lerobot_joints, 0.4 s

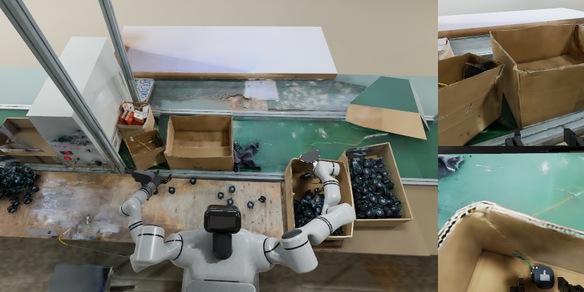R joints 33 77 -97 -50 -120 -65 154, 456 -460 79, 35 -5 -94, 26 -95 15, 52. L joints 2 -121 58 95 126 65 -131, 421 328 111, 77 -21 -60, -28 -96 -2, 66. Camera -152 6 1323, 53 2 -85, 3 -100 0
{"right_j1.pos": 32.8, "right_j2.pos": 77.5, "right_j3.pos": -96.8, "right_j4.pos": -49.5, "right_j5.pos": -120.4, "right_j6.pos": -65.3, "right_j7.pos": 153.6, "right_grip.pos": 80, "left_j1.pos": 1.6, "left_j2.pos": -120.9, "left_j3.pos": 57.7, "left_j4.pos": 94.9, "left_j5.pos": 125.8, "left_j6.pos": 64.8, "left_j7.pos": -130.7, "left_grip.pos": 100}

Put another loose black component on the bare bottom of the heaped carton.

{"right_j1.pos": 26.9, "right_j2.pos": 66.4, "right_j3.pos": -92.2, "right_j4.pos": -73.3, "right_j5.pos": -112.9, "right_j6.pos": -81.0, "right_j7.pos": 158.4, "right_grip.pos": 82, "left_j1.pos": 1.6, "left_j2.pos": -120.9, "left_j3.pos": 57.7, "left_j4.pos": 94.9, "left_j5.pos": 125.8, "left_j6.pos": 64.8, "left_j7.pos": -130.7, "left_grip.pos": 100}
